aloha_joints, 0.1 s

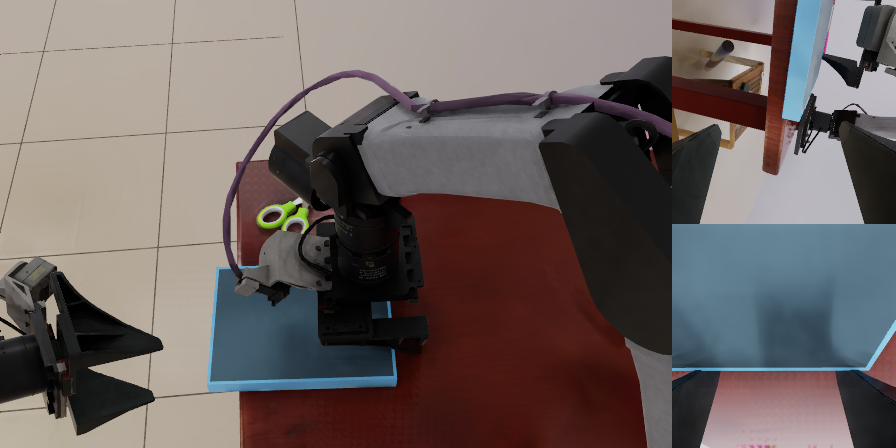R joints 38 116 80 -55 2 -49, 287 -80 13, 0 -5 -100, 100 -6 0, 87. L joints 22 112 37 -17 73 2, 245 187 14, 35 -89 -29, 12 -27 96, 87. Camera -85 27 653, 61 -6 -79, -10 -100 0
[0.392, 1.958, 0.643, -0.302, 1.272, 0.036, 1.00, 0.660, 2.027, 1.388, -0.964, 0.038, -0.848, 1.00]

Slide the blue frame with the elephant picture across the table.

[0.392, 1.959, 0.643, -0.302, 1.272, 0.036, 1.00, 0.682, 2.058, 1.449, -0.983, 0.006, -0.803, 1.00]
